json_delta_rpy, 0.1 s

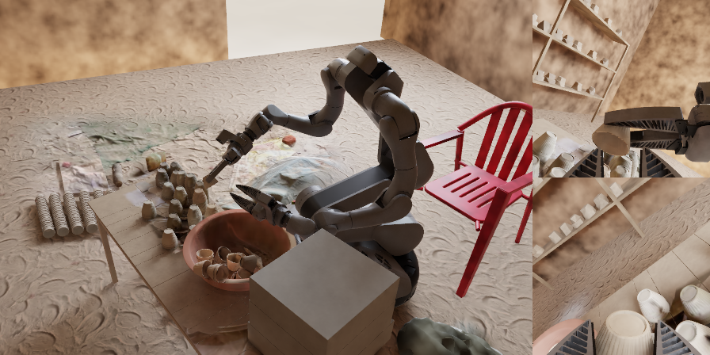R 580 -150 216, 82 39 -43, 6 -79 -61, 52. L 502 -22 226, 50 -86 5, -79 -43 44, 31. Camera 912 1414 1310, -29 -77 -56, -94 35 0

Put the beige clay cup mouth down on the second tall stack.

{"right": {"position": {"x": 0.3, "y": -16.3, "z": -7.7}, "rotation": {"roll": -4.9, "pitch": -3.0, "yaw": 1.5}, "grip": 0.40}, "left": {"position": {"x": -1.8, "y": 3.5, "z": 0.3}, "grip": 0.27}}
